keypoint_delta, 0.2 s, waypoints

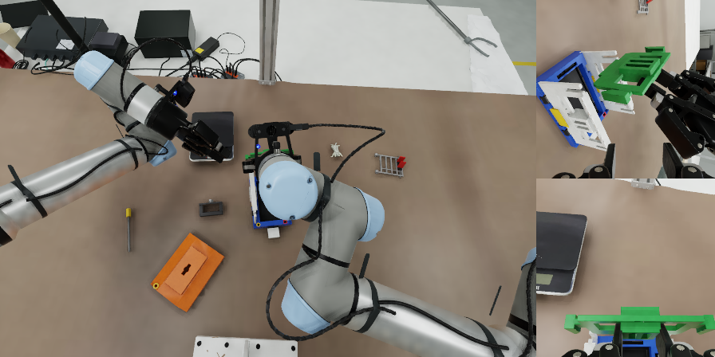R 22 538 289, -3 80 60, 99 -5 11, 32. L -97 504 279, 80 50 -34, 46 -86 -20, 44. Camera 725, 3 92 40, 100 -3 0

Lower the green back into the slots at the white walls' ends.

R485505499548500503485500496 L500500500498504501502496499
